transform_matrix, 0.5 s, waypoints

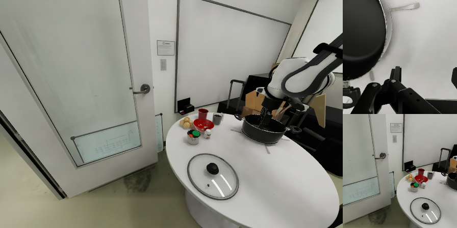R 567 -83 186, 5 -5 -100, -39 92 -7, 74. Camera 410 657 537, 72 -51 -47, -57 -82 1
matrix: -0.919 -0.392 0.048 0.567 -0.395 0.917 -0.053 -0.083 -0.023 -0.067 -0.997 0.186; gripper: 0.074

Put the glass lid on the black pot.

matrix: -0.922 -0.387 0.006 0.577 -0.387 0.922 -0.018 0.120 0.001 -0.019 -1.000 0.177; gripper: 0.075
